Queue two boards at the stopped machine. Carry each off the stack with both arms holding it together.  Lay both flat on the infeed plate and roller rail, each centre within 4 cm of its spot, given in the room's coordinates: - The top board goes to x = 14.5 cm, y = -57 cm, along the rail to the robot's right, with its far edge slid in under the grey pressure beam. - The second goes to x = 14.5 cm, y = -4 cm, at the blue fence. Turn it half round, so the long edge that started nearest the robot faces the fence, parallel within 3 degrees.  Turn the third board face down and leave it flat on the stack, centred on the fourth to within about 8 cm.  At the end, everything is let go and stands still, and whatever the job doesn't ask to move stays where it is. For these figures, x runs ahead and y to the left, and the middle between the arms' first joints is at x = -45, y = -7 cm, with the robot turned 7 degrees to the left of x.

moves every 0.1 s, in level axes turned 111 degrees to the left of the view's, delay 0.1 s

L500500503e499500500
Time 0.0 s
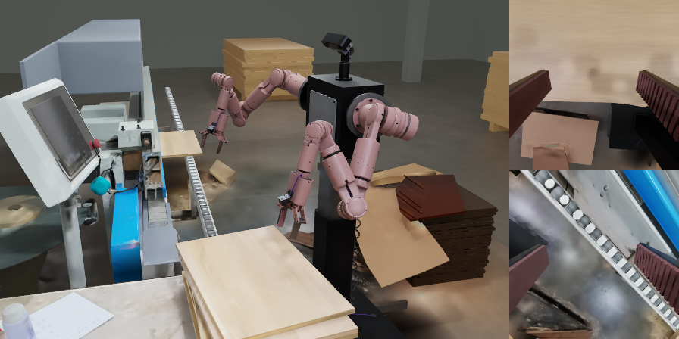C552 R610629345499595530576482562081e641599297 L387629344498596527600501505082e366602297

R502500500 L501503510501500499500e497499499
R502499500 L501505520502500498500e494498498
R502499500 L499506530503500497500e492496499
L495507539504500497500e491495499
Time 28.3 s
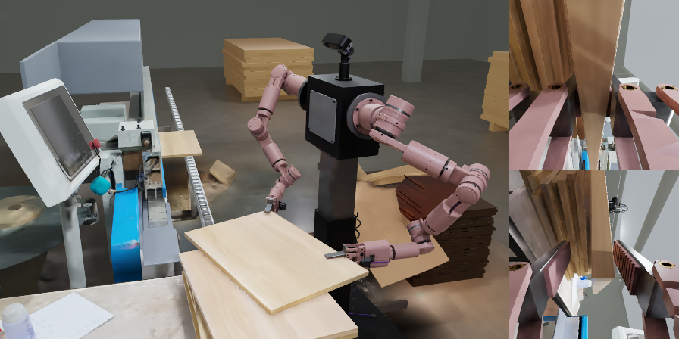C552 R456647332415501553499400500045e574601293 L370645316512499599500400499015e335588221

R490500507
R495499503500499500460
R499499501500499500460
R500500501500500500467
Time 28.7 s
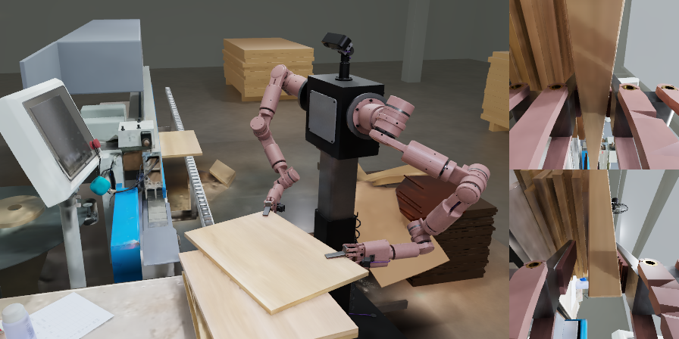C552 R453646335415500552500400500024e571600292 L370645316512499599500400499015e335588221

R500501500500500500485
R500501499500500500485
R500501500500500500485
R500496500 L501496500
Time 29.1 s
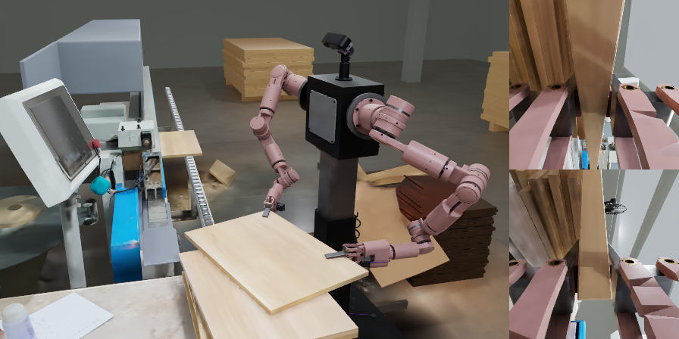C552 R453645335415499552500400499015e571600292 L370645316512499599500400499015e335587221

R500491500 L501491499
R500487500e512499510 L501488499
R500486500e512499510 L500486500
R501486502 L500485500
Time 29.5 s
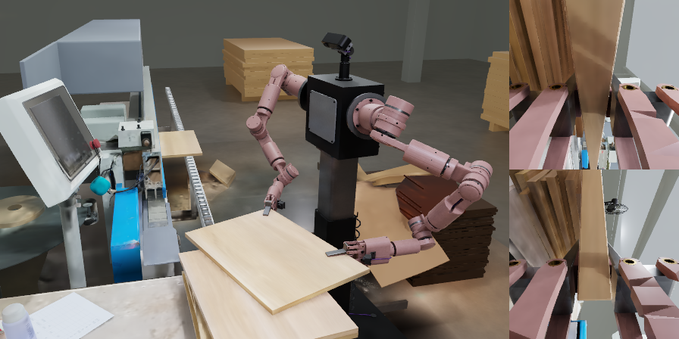C552 R453644334414501552500400502015e574600295 L371644315512502599500400502015e333585220

R500485501 L500485500
R501489501 L500489500
R501489501 L500489500
R500486501 L500486500
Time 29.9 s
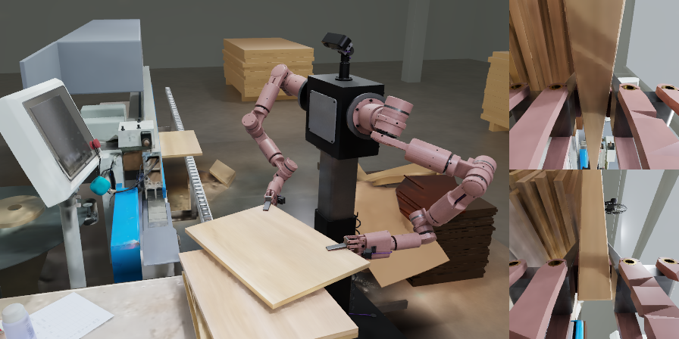C552 R454639334414501552500400502015e576598298 L371639315513502599500400502015e331580220

R500485501 L500485500
R500485501 L500485500
R500489501 L500489500
R500495501 L500495500
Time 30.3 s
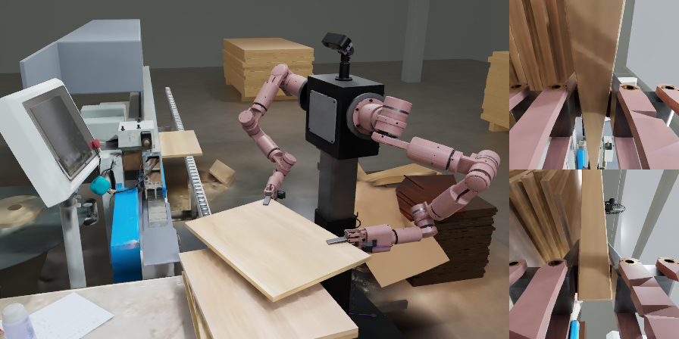C552 R454633334414501552500400502015e578596302 L371633315513502599500400502015e329576220

R500498500 L500498501
hold
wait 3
R506499500 L506499501
R512500499501501499490 L511499502500501500490
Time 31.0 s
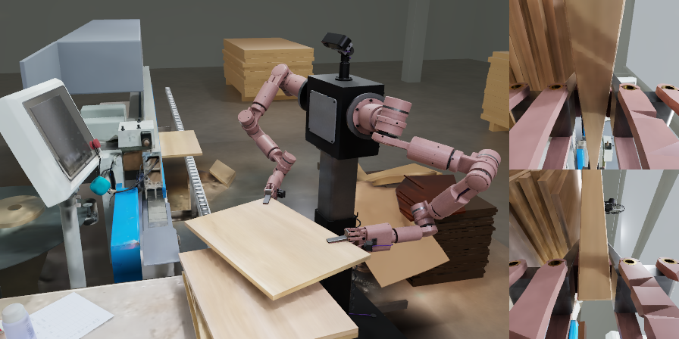C552 R454633334414501552500400502015e578595302 L371632315513502599500400502015e329576220

R514500498500502499490 L513500502
R514500497 L513500502500502500490
R514501498501501500490 L513499502
R511500499 L510499502
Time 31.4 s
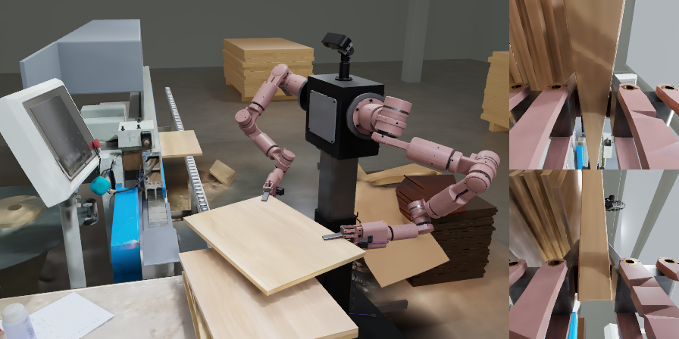C552 R460632334416501554499400502015e583595304 L377632316515502599500400502015e330577219

R511501498500501500490 L510500502500501500490
R513500498500502500490 L512500502
R514500498 L513500502500502500490
R513500497500501499490 L513499502
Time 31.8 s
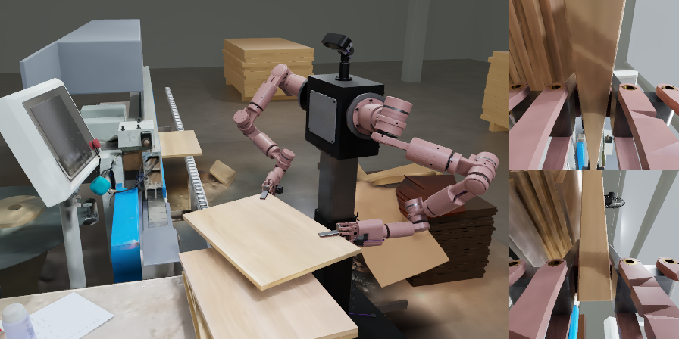C552 R465632333417501555500400502015e586596305 L382632317517502599500400502015e331579219

R513500497500502499490 L513499502500502500490
R511500498 L511500502
R511501498 L511500502
R513501498500501500490 L513500502501501500490
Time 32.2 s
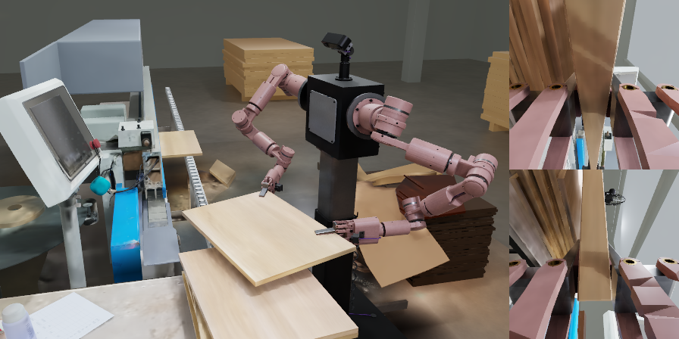C552 R470632332418502557499400502015e590597306 L387632318519502598499400502015e332581219

R514500498 L513499503
R514500497500501500490 L513499503500502500490
R514500498500502500490 L514499502
R510501498 L511499502
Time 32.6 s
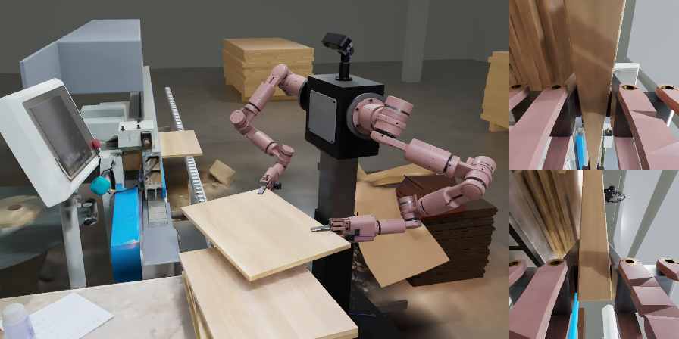C552 R476632331419502559499400502015e594597306 L392632319521502598500400502015e334584219

R511501498 L511499503500501500490
R513500498501501500490 L513500503
R514500498 L514500504500502500490
R514501499500502500490 L513499504
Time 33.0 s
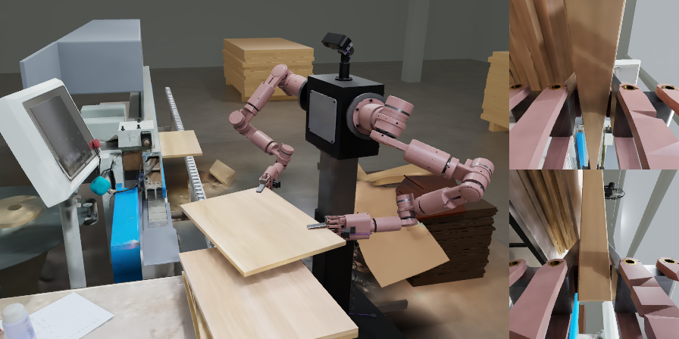C552 R482633331420501560499400501015e597598306 L397632320523502597500400502015e335586219

R513500499 L513499504501502500490
R510500499 L511500503
R511500499500501500490 L511500503
R513501499 L513500504500501500490
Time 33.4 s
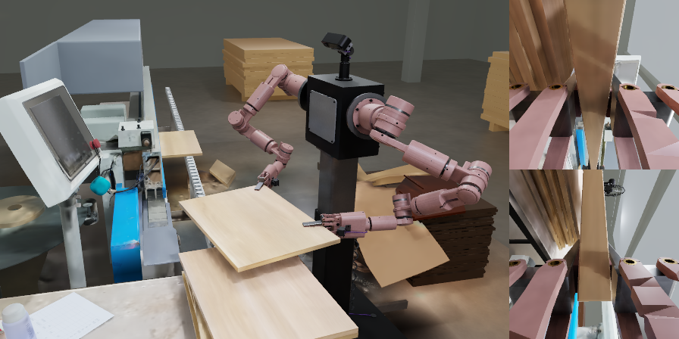C552 R487632331421501562499400501015e601598306 L402632321525502597500400502015e337589219

R513501500500501499490 L514499505
R514500500 L514499505500502500490
R513500499500501500490e512504497 L514499505
R510501500e510505496 L511499504
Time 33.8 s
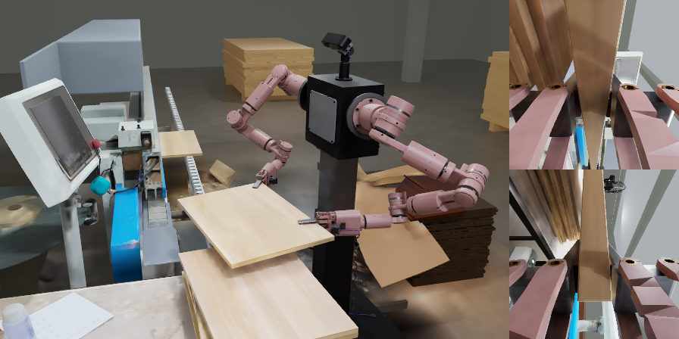C552 R493633331423502563499400501015e605598307 L408632323527502596500400502015e339592219

R511501501500502500490 L510499504500501500490
R513500501 L512500505
R513501500 L514500506500502500490
R513501501500501500490 L514499506
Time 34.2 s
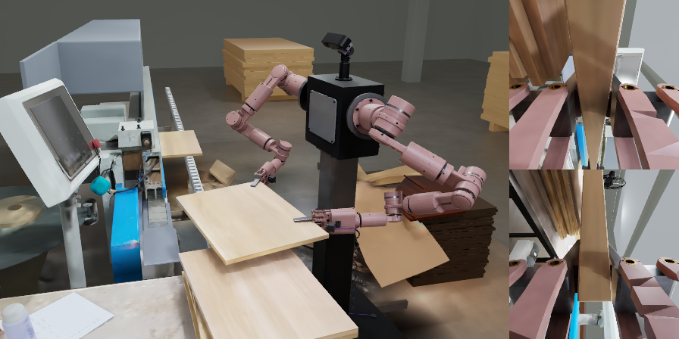C552 R498633331424502565499400501015e609599306 L413633325529502596500400502015e341595220

R513500501500502500490 L513499505501501500490
R510500500 L511500504
R510501501 L511500505500501499490
R512501502500501500490 L512499506500502500490
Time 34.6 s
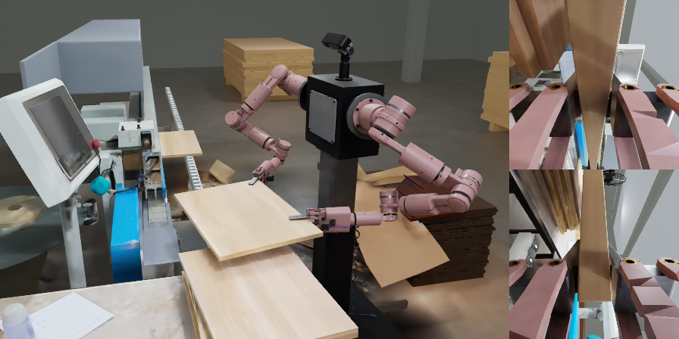C552 R503633332425502566499400501015e612598306 L418633327530502595500400502015e343598221

R513501501 L513499507
R512501501500501500490 L513499507500501500490
R513501502 L513499507500502499490
R510500501500501500490 L511499505
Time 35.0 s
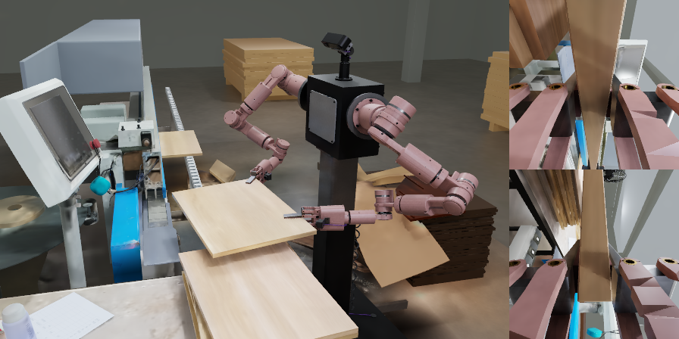C552 R508633332426501567499400501015e616598306 L423633329532502595500400502015e346601222

R509500502 L511500505
R511501502500501500490 L512500506500501500490
R513501503500502499490 L513499507
R512500502 L513499507501502500490
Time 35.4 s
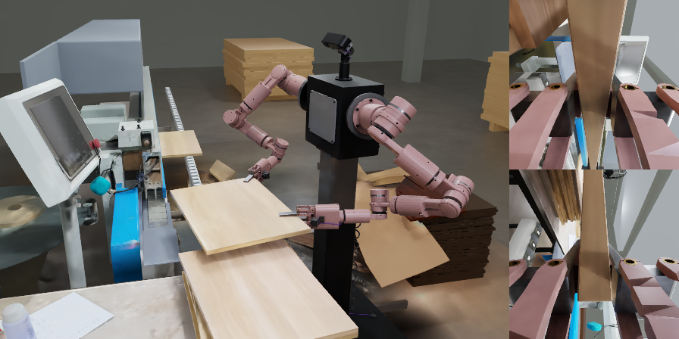C552 R513633333427502569499400501015e619597306 L428633332534502594500400502016e348604224

R512500503 L513500507
R509501502500501500490 L510500505
R510501502 L510499506
R511501502500501500490 L512499507500502500490
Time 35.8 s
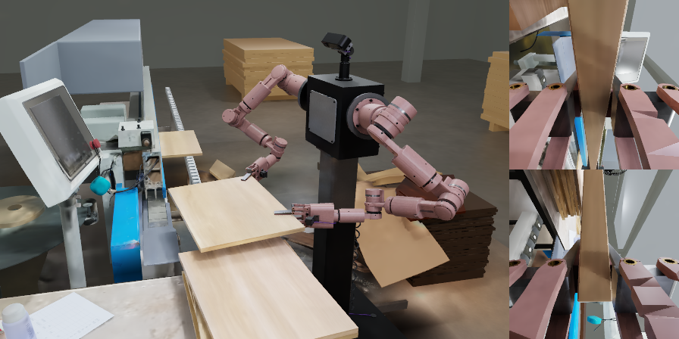C552 R518633334429502570499400502015e622596306 L433633334535501594500400501016e351607226

R512500503 L513499507
R512501503500501500490 L513500507
R512501502 L513500507500501500490
R509500502500501500490 L510499506
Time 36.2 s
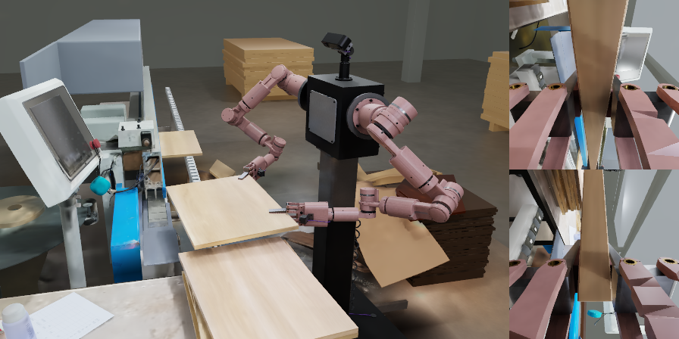C552 R523634336430502571499400502015e625595306 L438633337537501593500400501016e354610228

R509500502 L510499506500501500490
R511501503501501500490 L513500506
R512501503501502500490 L513499507500502499490
R512501503 L513499507
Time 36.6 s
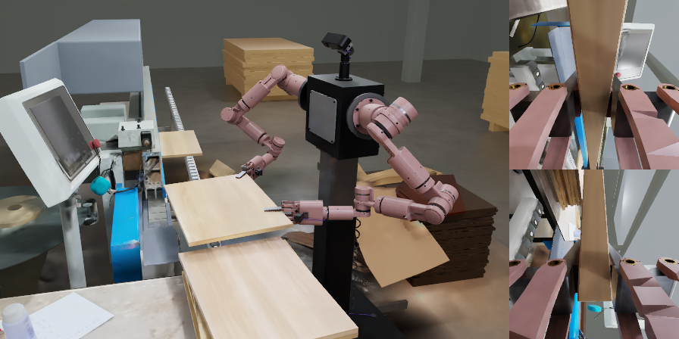C552 R527634337431501572499400501015e628594305 L443633340538501592500400501016e358613229

R512500503 L513500507500502500490e511507503
R510500502500501500490 L510500506
R510501502 L509499506
R511501503500501500490 L513499506501501500490
